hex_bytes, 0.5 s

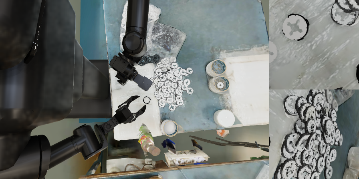R 31 792 6, 69 51 52, 60 0 -80, 52. L -42 777 133, 0 100 0, -57 0 -82, 48. Camera 837, 0 100 9, 100 0 0

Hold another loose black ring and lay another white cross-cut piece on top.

7EA8667F87BA7EE82B73E7BE8478218008007FF7D8
